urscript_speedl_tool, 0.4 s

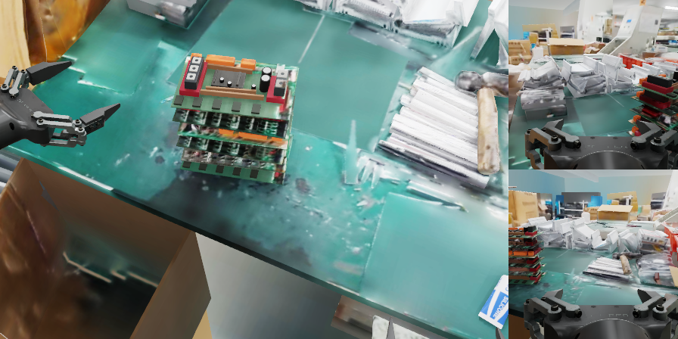R 191 588 192, 10 26 96, 99 -1 -10, 103. L -208 591 512, 68 23 69, 72 -2 -70, 103. Camera 710, 0 84 54, 100 0 0

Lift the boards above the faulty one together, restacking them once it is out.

speedl(in_tool([0.000, 0.000, 0.000, 0.00, 0.00, 0.00]), a=5) # right
rq_move(0) # right
speedl(in_tool([0.012, 0.043, 0.030, -0.65, 0.09, 0.11]), a=5) # left
rq_move(0) # left
